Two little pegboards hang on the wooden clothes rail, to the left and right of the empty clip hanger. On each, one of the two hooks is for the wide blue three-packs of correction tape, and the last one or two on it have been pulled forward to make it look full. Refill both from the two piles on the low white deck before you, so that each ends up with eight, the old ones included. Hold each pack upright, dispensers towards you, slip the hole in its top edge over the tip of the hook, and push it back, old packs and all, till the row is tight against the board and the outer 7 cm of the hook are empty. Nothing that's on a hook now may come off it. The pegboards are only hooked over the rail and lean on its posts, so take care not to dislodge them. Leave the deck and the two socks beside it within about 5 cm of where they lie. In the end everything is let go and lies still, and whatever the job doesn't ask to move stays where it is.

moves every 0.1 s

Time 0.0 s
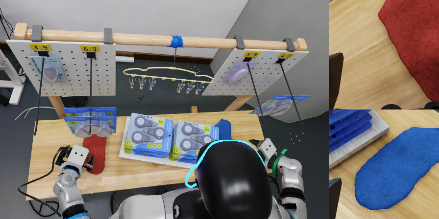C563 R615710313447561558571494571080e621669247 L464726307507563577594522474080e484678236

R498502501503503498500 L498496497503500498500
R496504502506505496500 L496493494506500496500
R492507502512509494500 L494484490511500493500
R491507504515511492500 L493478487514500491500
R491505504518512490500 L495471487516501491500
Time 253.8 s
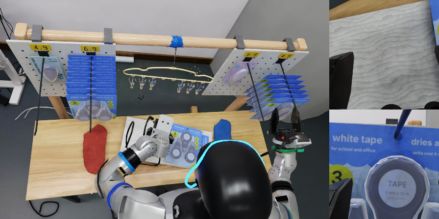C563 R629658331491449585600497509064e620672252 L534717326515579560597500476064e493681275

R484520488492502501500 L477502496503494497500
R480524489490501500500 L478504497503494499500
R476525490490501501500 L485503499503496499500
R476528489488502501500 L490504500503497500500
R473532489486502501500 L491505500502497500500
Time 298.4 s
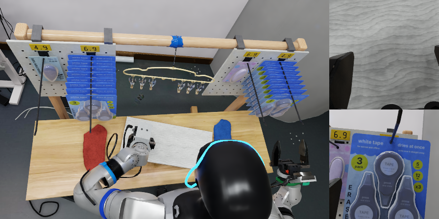C563 R631663307488445583599491508079e617671237 L519725323511577563599499484063e481677267

done
